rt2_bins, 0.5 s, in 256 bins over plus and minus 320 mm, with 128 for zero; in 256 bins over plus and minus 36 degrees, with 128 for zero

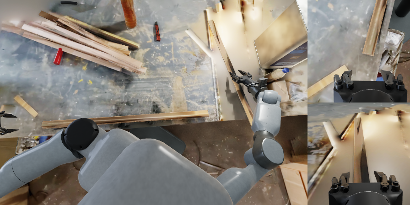R 799 -185 31, 55 60 -58, 74 -67 0, 63. L -216 674 161, 17 -13 -98, -60 -80 0, 72. Camera 111 12 972, 21 14 -97, 56 -83 0

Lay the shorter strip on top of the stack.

0 128 128 124 128 128 128 71 128 128 128 128 128 128 49
